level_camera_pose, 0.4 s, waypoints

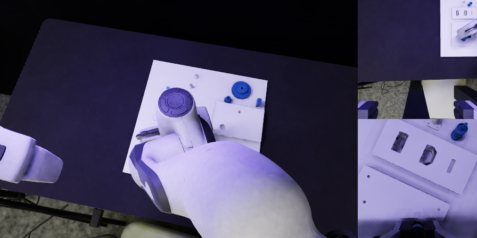R -8 770 213, -1 100 2, 97 0 24, 11. L -291 493 87, 1 100 -2, 98 -1 -21, 78. Camera 807, 0 94 33, 100 0 0
R498693303499600502597500524011 L427623272501600498598499479078

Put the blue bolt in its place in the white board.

R498693303500600500597500524028
